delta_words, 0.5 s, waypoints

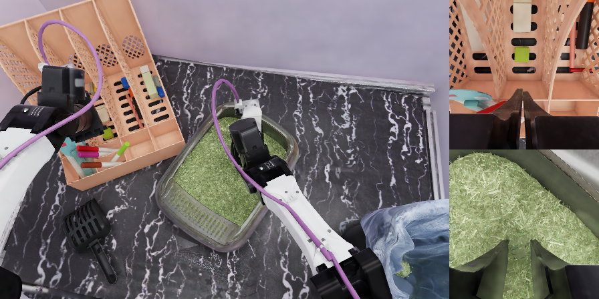R 56 748 267, -7 74 67, 99 -1 11, 28. L -319 653 283, -20 85 48, 92 0 38, 0. Camera 775, 0 94 33, 100 0 0

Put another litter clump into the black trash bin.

R right 13 up 149 near 11 tipaway 1 tipleft 1 close 28 L right 0 tipaway 0
